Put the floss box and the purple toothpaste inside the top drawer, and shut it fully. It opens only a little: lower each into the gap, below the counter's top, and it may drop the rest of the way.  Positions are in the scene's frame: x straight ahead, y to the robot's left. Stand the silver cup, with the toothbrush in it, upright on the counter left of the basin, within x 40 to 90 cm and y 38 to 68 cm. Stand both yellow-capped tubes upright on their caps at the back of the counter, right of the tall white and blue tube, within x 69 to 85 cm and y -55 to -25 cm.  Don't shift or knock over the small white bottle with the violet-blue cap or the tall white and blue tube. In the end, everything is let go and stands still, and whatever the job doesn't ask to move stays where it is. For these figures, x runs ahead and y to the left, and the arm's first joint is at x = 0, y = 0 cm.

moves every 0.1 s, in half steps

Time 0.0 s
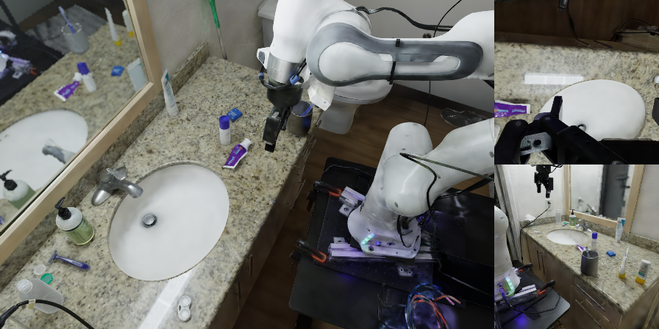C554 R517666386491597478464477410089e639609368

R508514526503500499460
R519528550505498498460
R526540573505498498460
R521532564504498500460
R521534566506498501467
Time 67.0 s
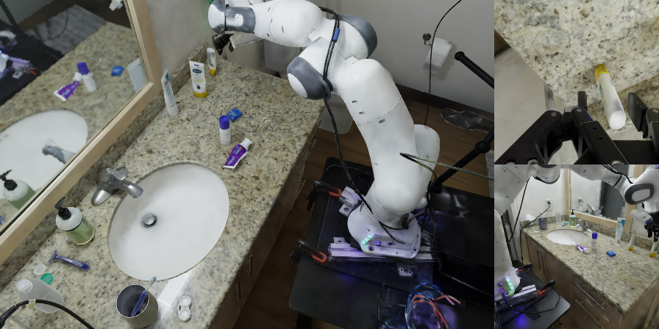C554 R481717539474594522416489447046e550630420

R582516438490508522500
R580512439490508522500
R555502455494504517500
R556500457496504518500
R559500461495506520500
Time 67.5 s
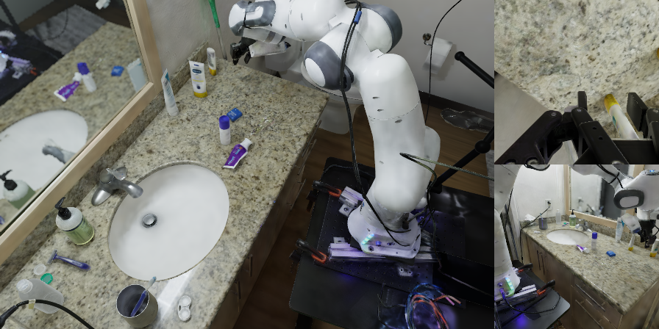C554 R495722529466593516414476455046e558619415

R568504460495508522500
R555500474499506517500
R560498474499506517500
R561496472498508519500
R569500469497510521500
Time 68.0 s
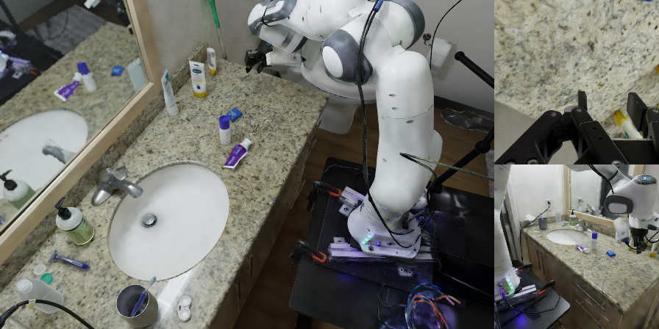C554 R507725520457589512414464464046e566613413

R557496482500506515500
R561494481500506515500
R562494480499508517500
R569498474498510519500
R556496483500508515500
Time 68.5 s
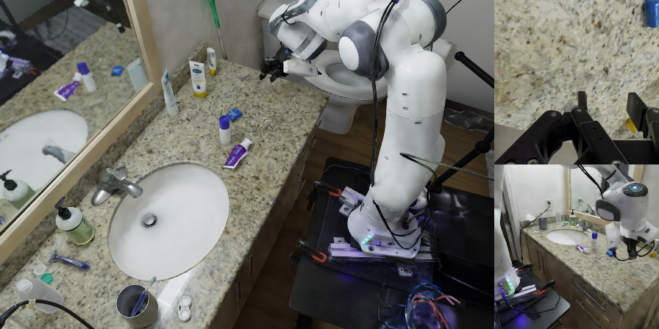C554 R519729513450586510416454473046e574609411

R559494481500508515500
R560494479496508518500
R569496474495510520500
R555492485497506516500
R559492485499508517500
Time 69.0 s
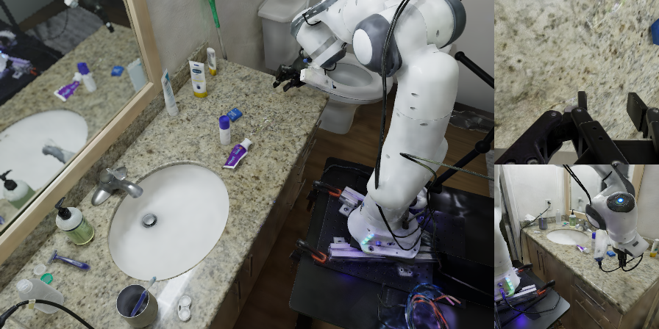C554 R531732506443582509418445482046e581606409

R564492485498508519500
R574496481497510521500
R561492490499508517500
R563490491499508517500
R567492488499510517500
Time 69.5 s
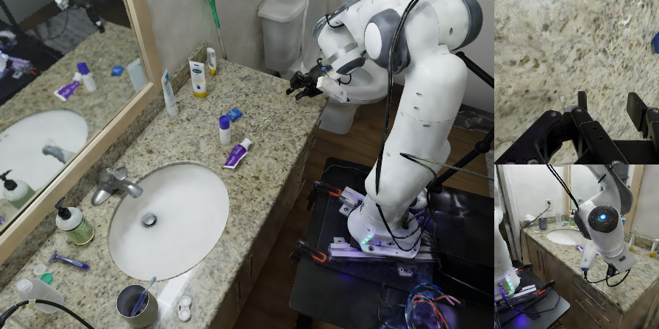C554 R543735498436576508423436491046e586604408

R575496485498512519500
R562492495500510515500
R566492495500510515500
R569494494499512517500
R579498490498514519500
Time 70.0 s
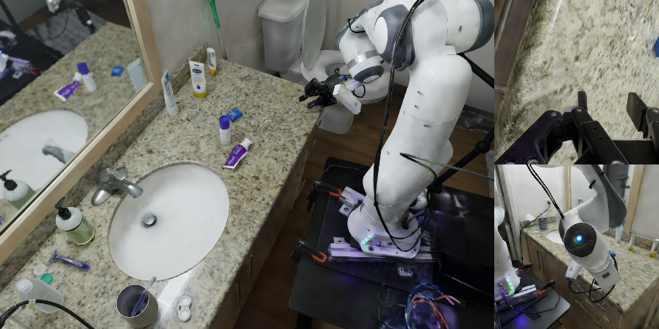C554 R554738491429570507430429502046e591603407

R566494499502510514500
R571500499502512514500
R571506497500512515500
R580512492496514518500
R569512502499512513500
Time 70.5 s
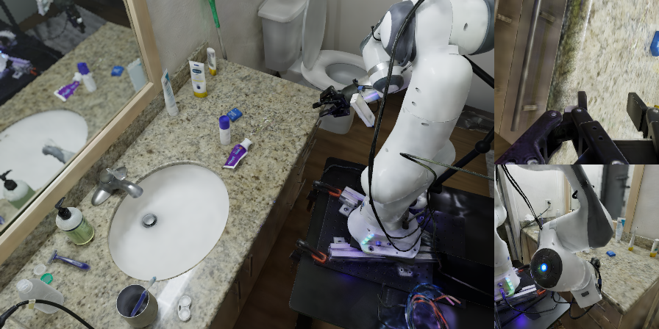C554 R565740483422562509439422512046e595604409

R570530505500512511500
R569544507497512512500
R574560502496512514500
R565554512499510508500
R561564514499508508500
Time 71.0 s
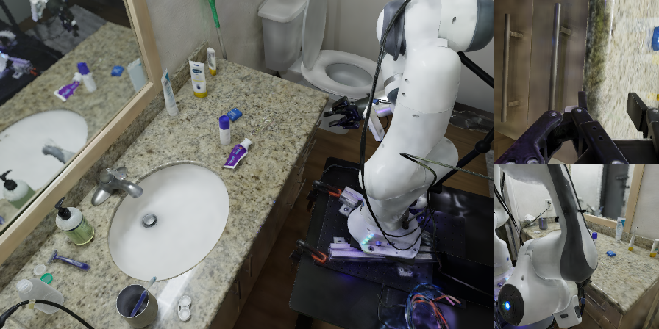C554 R574747477417555513448417521046e596608417

R552566521499508506500
R546566525499506506500
R536568532
R524564535
R516558538
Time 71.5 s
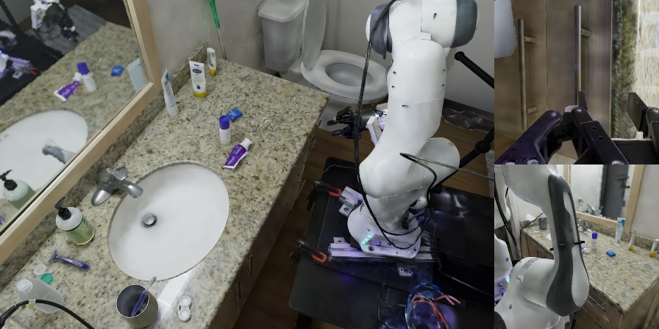C554 R577756475415551515453415526046e594615428

R511550538
R511542538505498498500
R514536537
R516534538
R519532537
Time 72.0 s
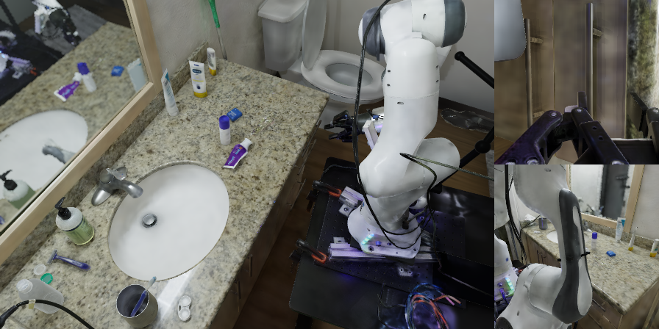C554 R576761475415551514453416526046e592619432

R517532536
R517528536
R517522536
R519518535
R519514535505500498500
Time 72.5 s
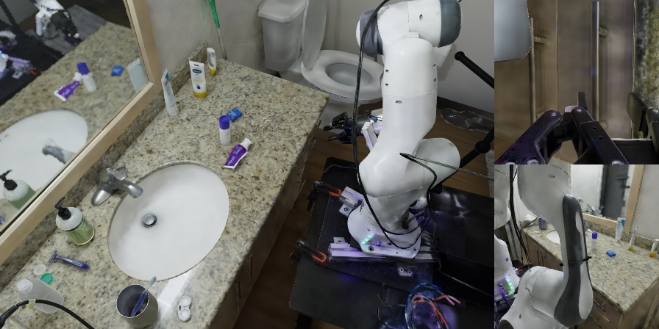C554 R576763476415551514453416526046e592621434

R519514535505500498500
R519514535505500498500
R517514530
R511510520
R505508509
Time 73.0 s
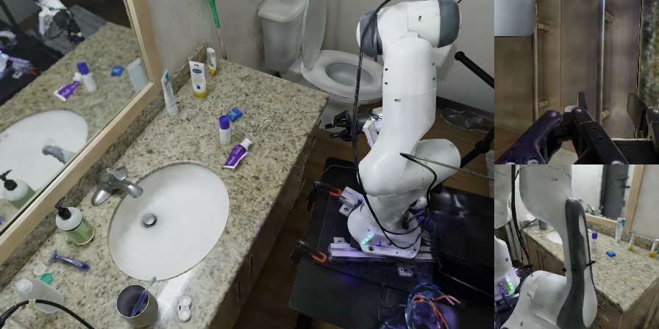C554 R578764480416552515453415525046e593622436

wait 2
R498496499
R498494499
R498494499
R498494499
R498494499
R498494499
R498494499
R498494499
R498494499
R499496497
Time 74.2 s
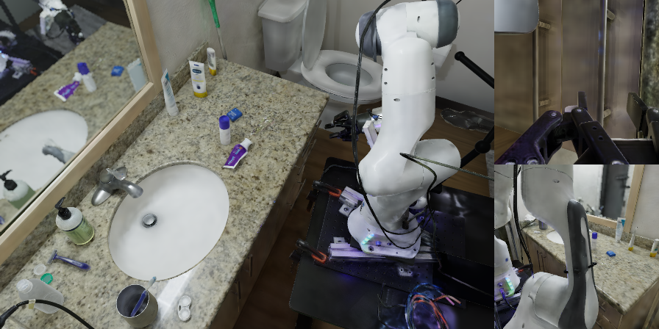C554 R578765480416552515453415524046e593623437

R499496497
R500498496
R500500496
hold
hold
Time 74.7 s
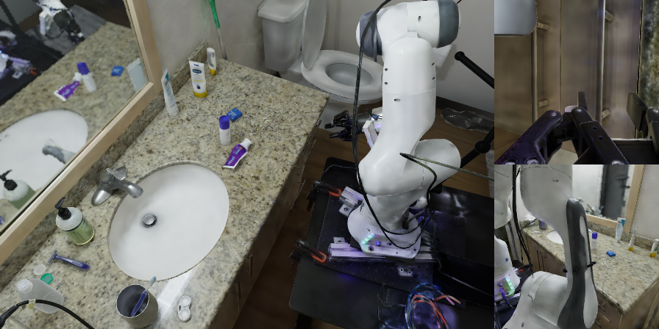C554 R578765480415551515453415524046e593623437

hold
hold
hold
R482514505500500500480
R466524507500500500480
R455534508500500500483
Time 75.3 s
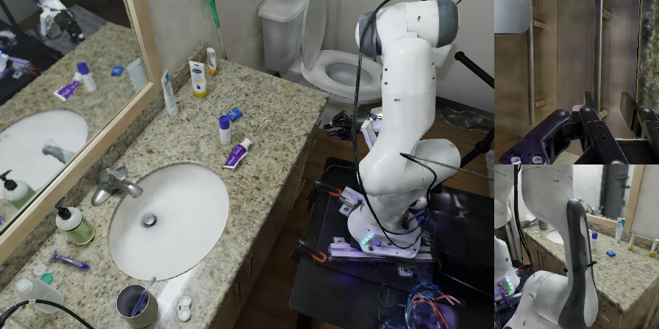C554 R575764481415550516454415524029e592623437

R462536503499498497493
R469540501
R476540500
R479538504
R480538504
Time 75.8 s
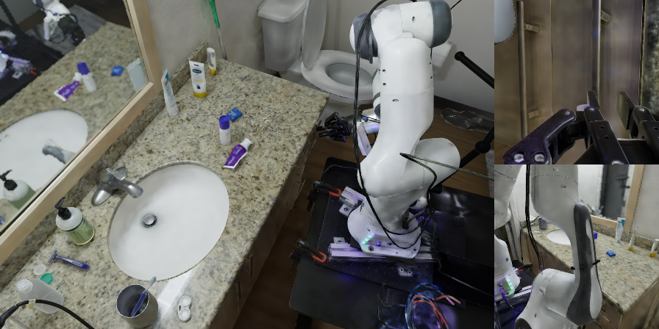C554 R569767481415550516454415525026e589624437

R488536503
R487536505
R489536506
R486536507
R485536509
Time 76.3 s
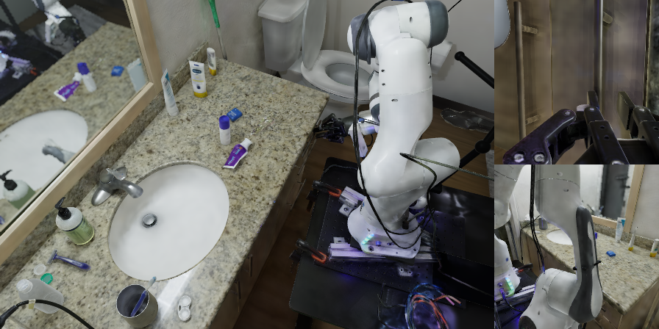C554 R567769481415550516454415525026e588625438

R490534508
R495530506
R498528505
R499528506
R499528506
R499528506
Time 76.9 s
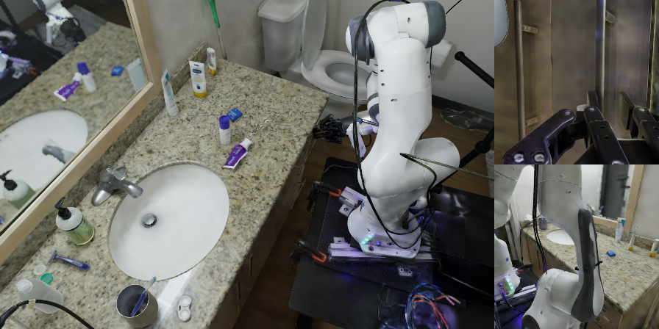C554 R566770482415551516454415525026e587626439

R500524504
R501518503
R501510503
hold
R501496503
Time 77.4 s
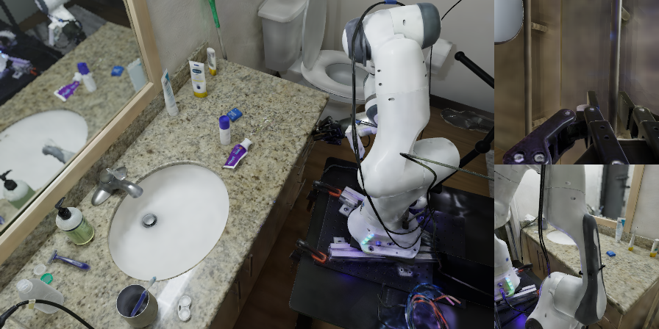C554 R565774482416552515452416524026e586629441

R500494500
R500494500
R500494500
R501494498
R501494498
R501494498
R501494498
R501494498
R501494498
R498494499
R498494499
R497494497
R497496497
R499498497
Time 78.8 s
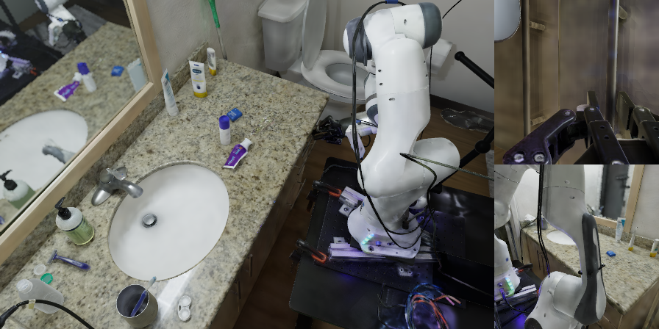C554 R566773482416552515452415524026e587628441

R499498497500500500474
R500500500500500500474
R500500500500500500477
R502502501500500500486
R503506499500500500490
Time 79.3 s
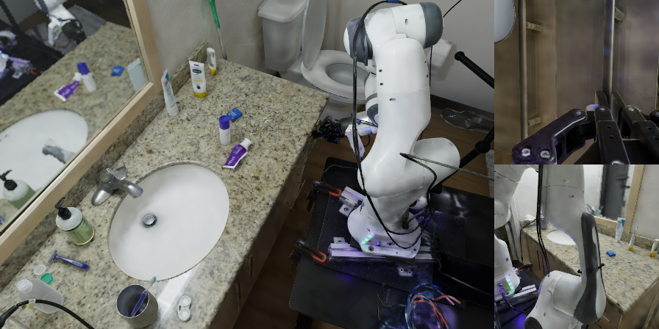C554 R565772482415551515453415524010e587628440

R503506499500500500490
R503506499500500500490
R503506499
R503506499
R503506499
R503506499
R531506485
R556506473
R579506461
R599506450
R607506447
R601506451
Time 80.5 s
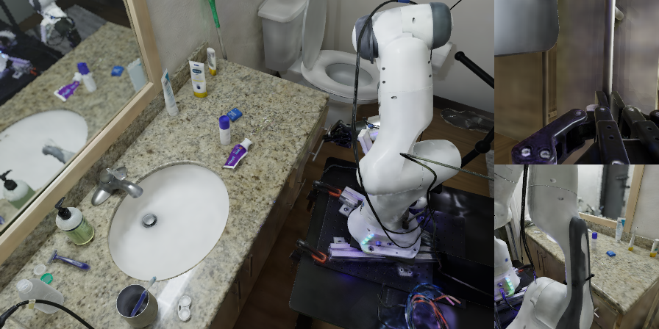C554 R577772476415551516453415524010e593628441

R575504464
R561504471
R550504476
R545504478
R544504480
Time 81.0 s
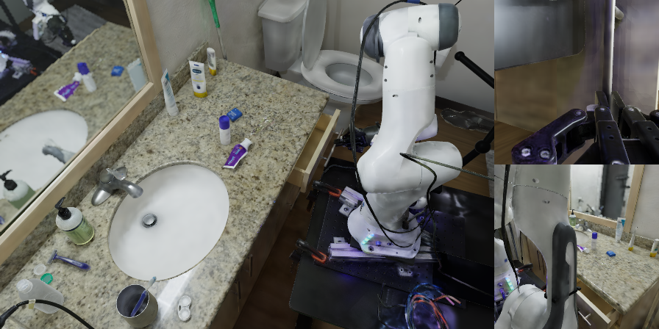C554 R586772471416551517453415524010e598628442

R541504481
R539504482
R536504483
R533504484
R533504484
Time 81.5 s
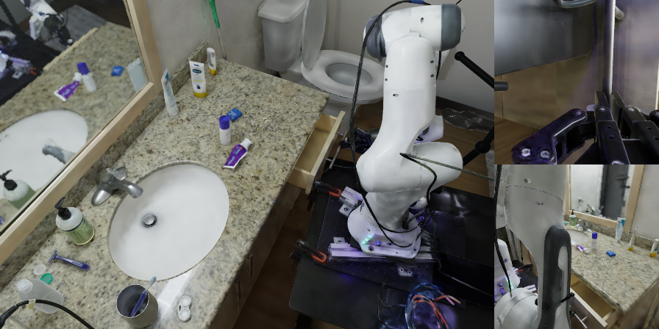C554 R590772469416551517453415524010e599629442

R531504485
R527504488
R527504488
R527504488
R527504488
R527504488
R527504488
R527504488
R527504488
R514502493498498499524
R501500498500500500524
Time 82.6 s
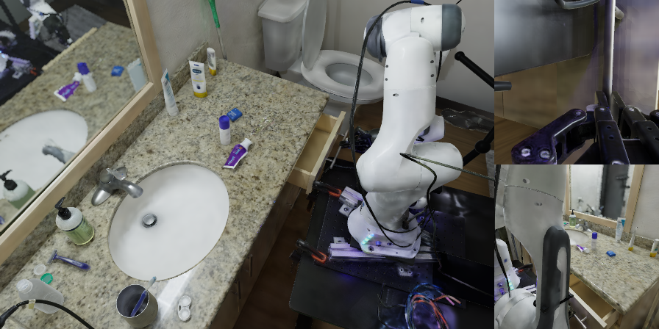C554 R591772469416551517453415524015e600629442

R501500498500500500523
R500500500500500500514
R499498502500500500506
hold
R521476498498498499500
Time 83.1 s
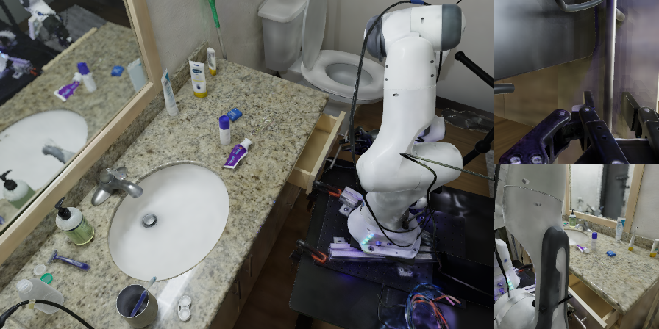C554 R591772469416551518453415524034e600628442

R541454496498496499500
R537424495497494501500
R527398499
R498390504498494499500
R472390505497492497500
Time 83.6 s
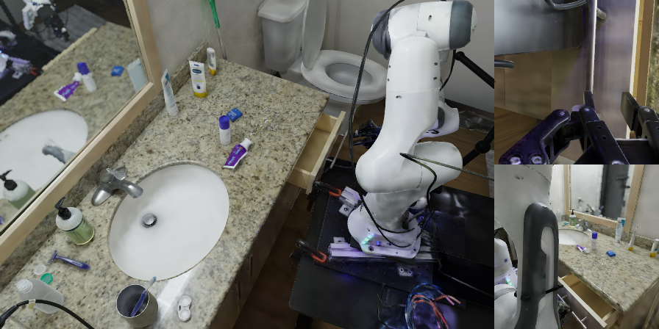C554 R598761469416552516452415522034e601622436

R439404503500486489500
R420420503502482481500
R425440501501482483500
R420444502502482481500
R422448502505480478500
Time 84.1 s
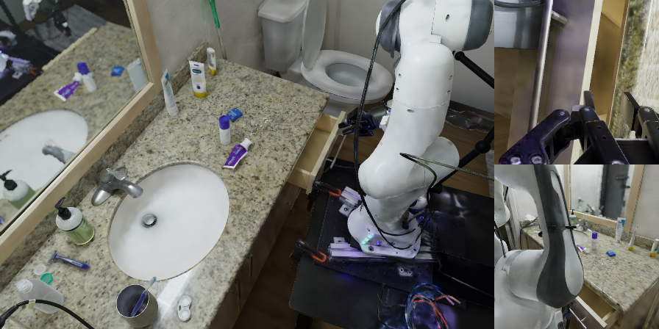C554 R586751471420559509442420513034e597609419

R424450503505480478500
R416448506506478476500
R411450508507478475500
R415454508509478475500
R413456509509478475500
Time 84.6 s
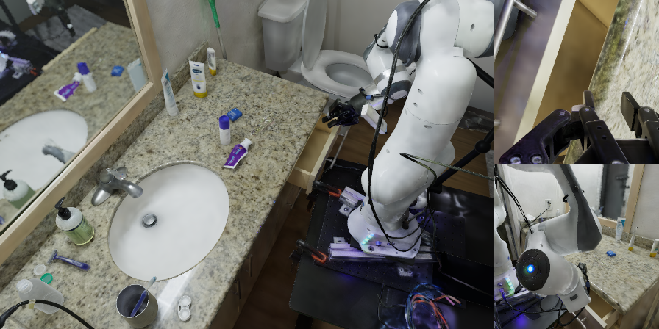C554 R570744473429570501430429499034e597602405

R413460509509478475500
R419464510509480475500
R416470511509478475500
R415474514510478474500
R417476518509480475500
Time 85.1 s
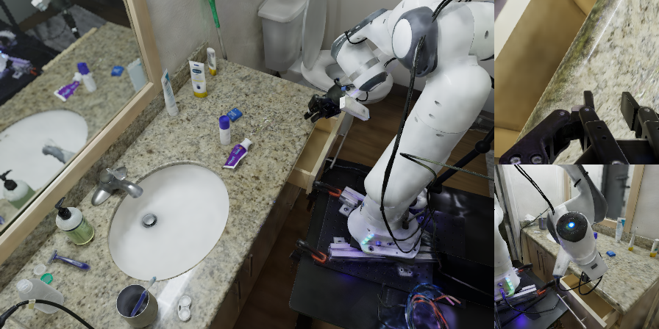C554 R554740474440580495422440484034e596600398

R413478522510478474500
R412482526510478474500
R413484527510480474500
R412488531510480474500
R409494532510478472500
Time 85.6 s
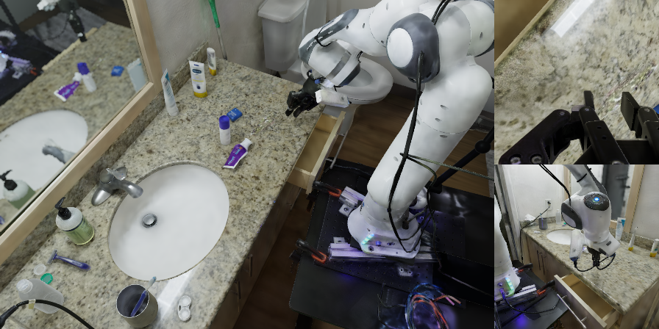C554 R538736476453588492418453468034e592600397

R413498533510480474500
R410500534510478472500
R407502535510478472500
R409502536510480472500
R407502537512480473500
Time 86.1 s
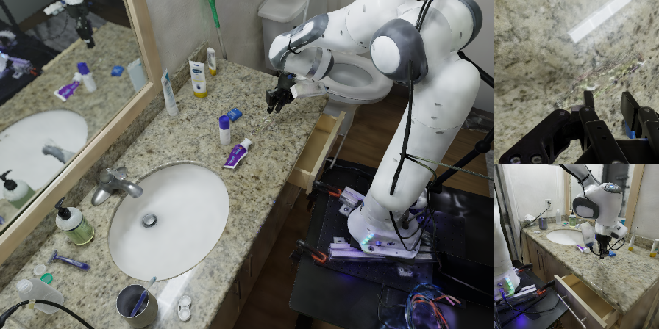C554 R522735479468594491418467453034e583602399

R404502538512480473500
R407502537512480473500
R403502535510480472500
R403502531509478471500
R408502529508480473500
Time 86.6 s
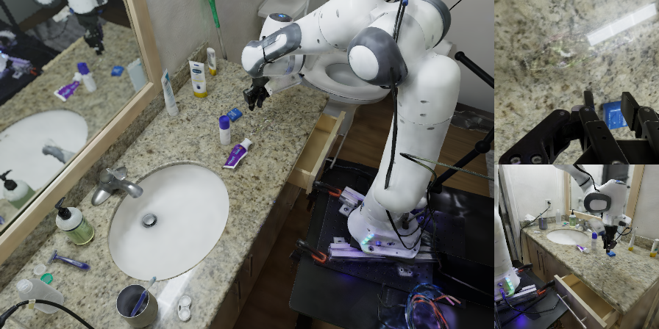C554 R506734482483598495423484439034e573606402

R431502526505486478500
R443504525504490482500
R452502524504490482500
R455500522503492484500
R457500518505492485500
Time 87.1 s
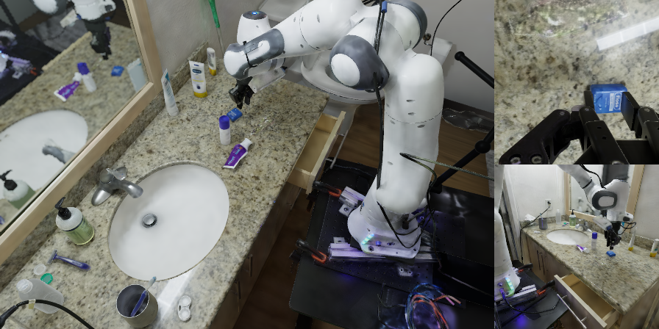C554 R496734485491600497427492432034e565610404

R461500513504494486500
R466500511504494486500
R471500511501496487500
R473500512501496487500
R473500512503498488500
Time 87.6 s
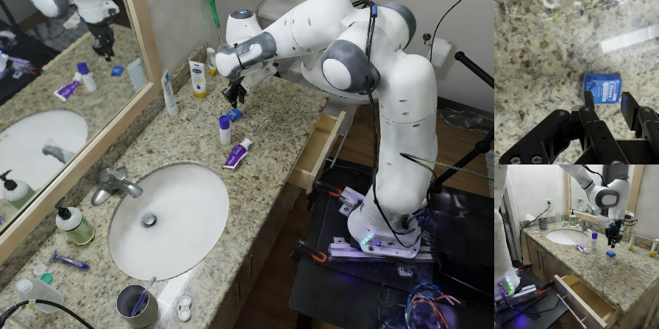C554 R492734486496600498430496429034e561612405

R475500511502498490500
R481500507502500490500
R487500505501500492500
R491500505501500492500
R491500505501502494500
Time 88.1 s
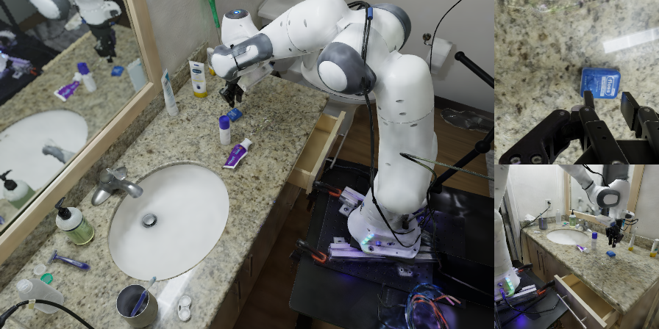C554 R490734487497600499431498428034e560613406

R494500504501502494500
R492500503
R495502502
R496502500
hold
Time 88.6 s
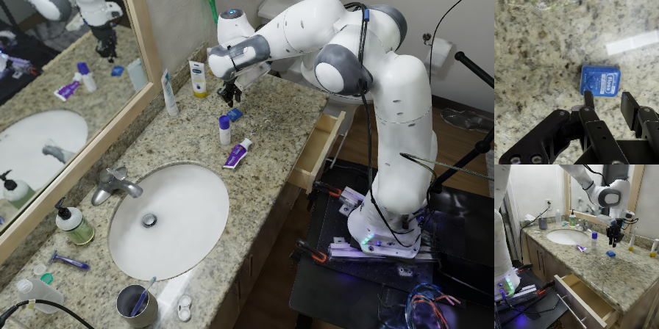C554 R489734487500600499430500428034e558614406

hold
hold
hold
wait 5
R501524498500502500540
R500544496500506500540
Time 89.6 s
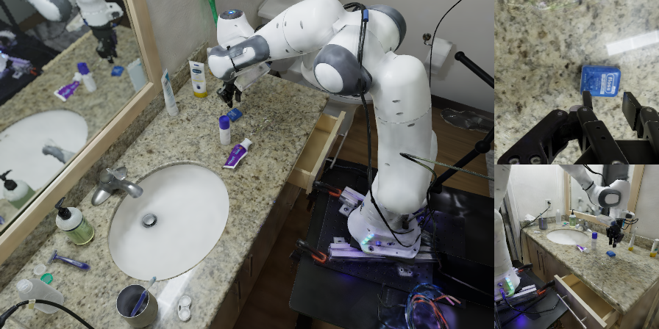C554 R489734487500600499430500428041e558615406

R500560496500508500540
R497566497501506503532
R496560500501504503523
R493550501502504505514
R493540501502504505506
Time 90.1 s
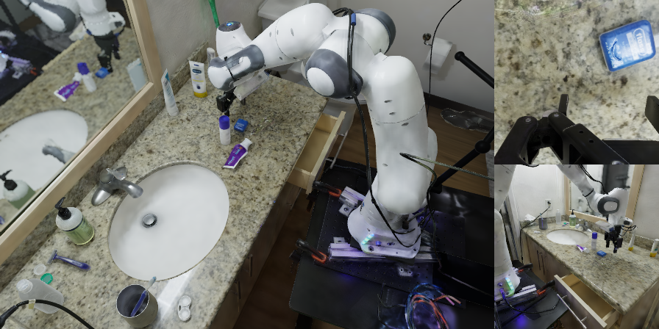C554 R489744487503600499429501430078e554618408

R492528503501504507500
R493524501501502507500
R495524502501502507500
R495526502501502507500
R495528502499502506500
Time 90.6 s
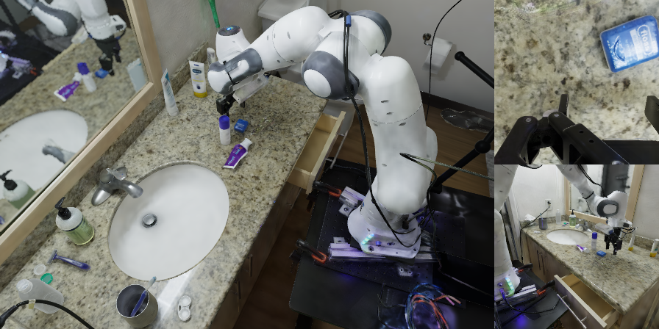C554 R489747487503600499429502430078e553619408

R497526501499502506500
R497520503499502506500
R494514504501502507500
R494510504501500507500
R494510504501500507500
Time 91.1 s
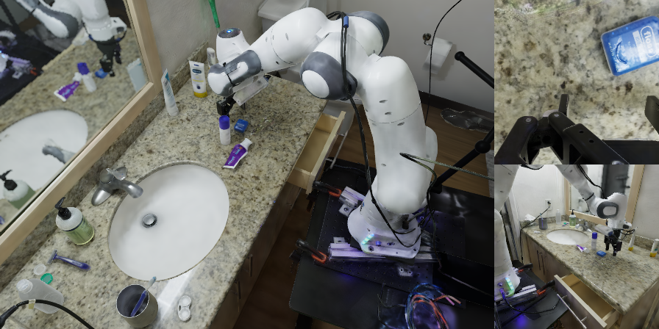C554 R489749487503600499428501431078e552620409

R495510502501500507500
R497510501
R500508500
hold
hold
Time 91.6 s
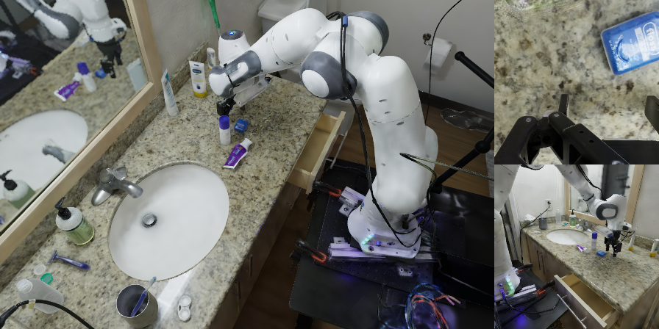C554 R488750487500600500428500431078e552620410

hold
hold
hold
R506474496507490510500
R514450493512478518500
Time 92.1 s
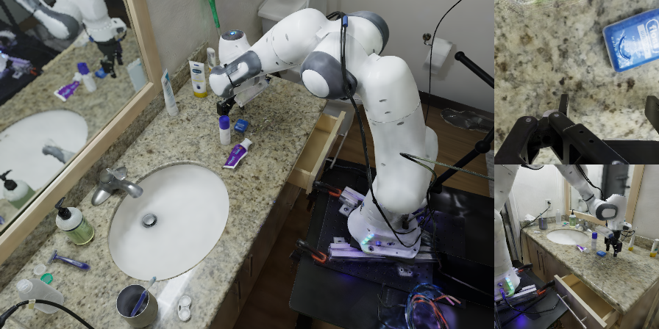C554 R488750488498600502430500428078e553619409

R522442479515472524500
R532436462515468526500
R541448442516466529500
R546460426517464530500
R549476421518466528500
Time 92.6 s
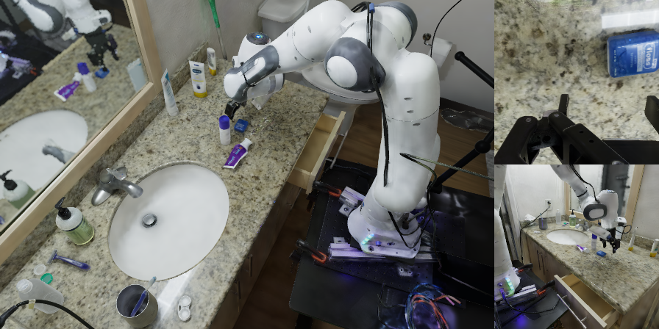C554 R491743483478597511447497416078e564611405

R549484421517468525500
R540486441512476516500
R530490458510482511500
R517492472507486508500
R506502481506488507500
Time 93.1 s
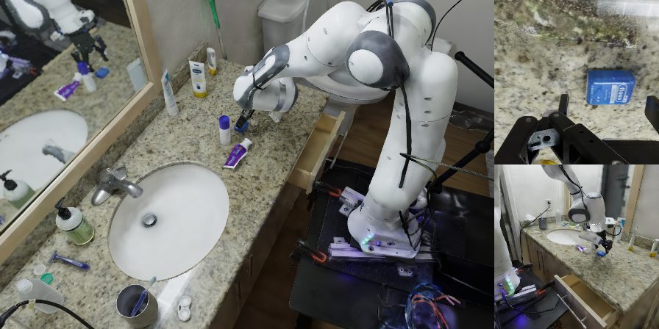C554 R496743474467593514458499409078e571607402

R500510485506490507500
R498508490505494504500
R493512497
R490516502
R488520503
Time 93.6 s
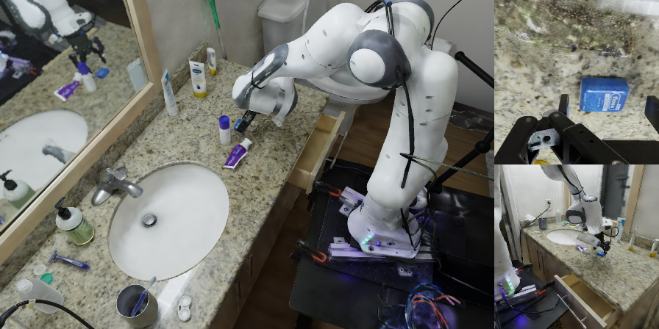C554 R497745472464592515461500408078e571607403

R486522507
R483520510
R479518513
R479512513
R481508513
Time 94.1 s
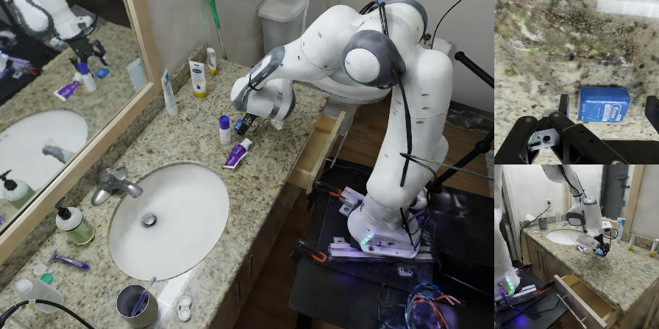C554 R496748472465593515461500408078e569608405

R484504512
R484502511
R484500511
R484500511
R485500509
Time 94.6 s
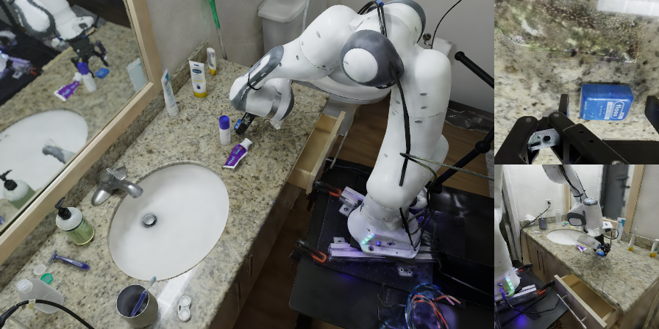C554 R495748473464592515461500408078e568609405

R491502505
R495502502
hold
hold
hold
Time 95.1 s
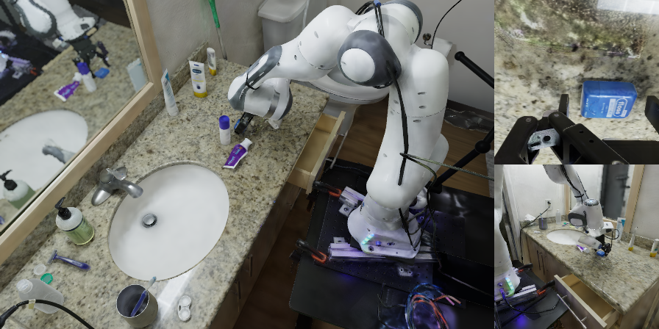C554 R494749474464592515461500408078e567609406

hold
R501498498499498502460
R501498498499498502460
R501498498500500500460
R501498498498500499460
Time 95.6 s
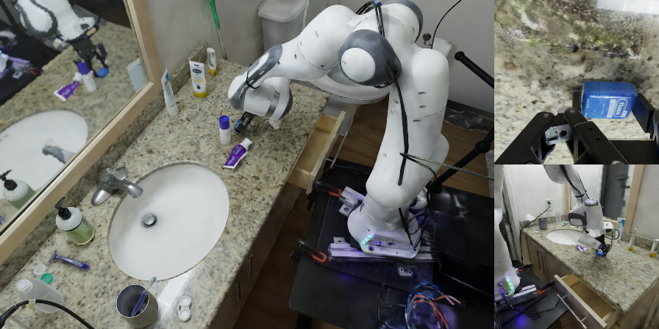C554 R494749474464592515462500408053e568609406

R501498498498500499460
R501498498498500499460
R501498498498500499460
R501498498498500499460
hold
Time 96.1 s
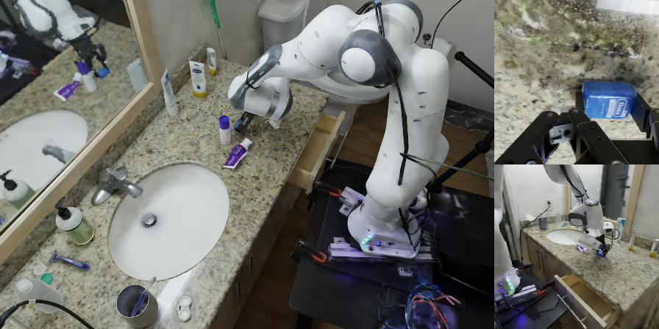C554 R494749474464592515462500407051e568609406

hold
hold
R500498496
R503474497
R508448497
